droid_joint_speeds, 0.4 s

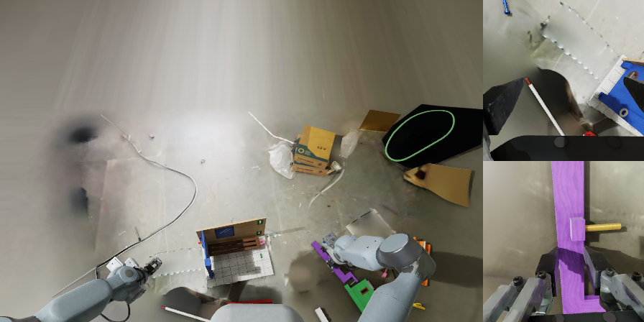R joints 10 52 -116 68 96 -22 -1, 393 -367 15, 3 -3 -100, 59 -81 4, 27. L joints 79 9 0 -123 -152 -9 -35, 299 378 252, 27 -1 -96, 73 -65 21, 100. Camera 41 14 1564, 50 2 -87, 1 -100 -2

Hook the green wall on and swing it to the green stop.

[0.00, 0.00, 0.00, 0.01, 0.01, 0.00, 0.01, 0.53, 0.00, 0.00, 0.00, 0.00, 0.00, 0.00, 0.00, 0.00]
